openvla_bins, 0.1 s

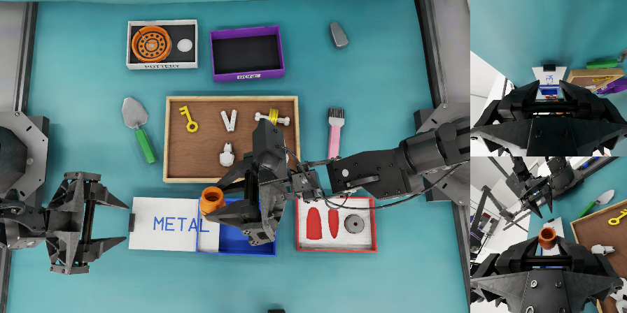R -37 78 543, -93 23 30, 4 -72 70, 41. L -204 115 576, 50 20 84, 4 -98 20, 47. Camera 673, 0 -20 -98

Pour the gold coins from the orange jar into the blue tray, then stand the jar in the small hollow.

133 136 126 116 130 129 0 128 128 128 128 128 128 190
